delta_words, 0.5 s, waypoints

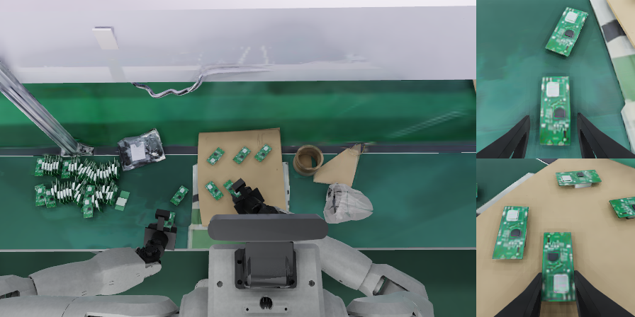R -7 1320 397, -50 63 60, 76 -1 65, 31. L -250 1321 281, 7 75 65, 98 5 -17, 47. Camera 1345, 0 93 37, 100 0 0

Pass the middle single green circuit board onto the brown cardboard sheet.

R up 9 near 3 ccw 1 open 15 L right 1 down 9 near 1 tipaway 0 close 29
